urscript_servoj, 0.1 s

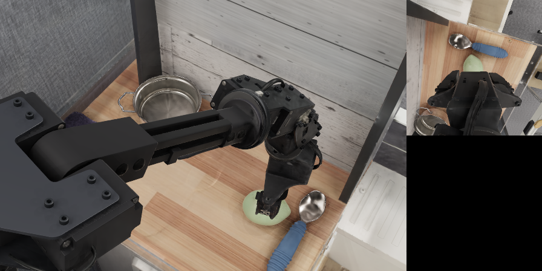R joints -13 13 18 2 58 60, 318 -72 81, 1 1 -100, -97 -26 -2, 55. Camera 21 -169 611, 48 32 -81, 55 -84 0
servoj([-0.2226, 0.2324, 0.3163, 0.0385, 1.0117, 1.0421])
rq_move(5)

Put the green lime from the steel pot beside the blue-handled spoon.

servoj([-0.2225, 0.2293, 0.3113, 0.0348, 1.0179, 1.0479])
rq_move(0)
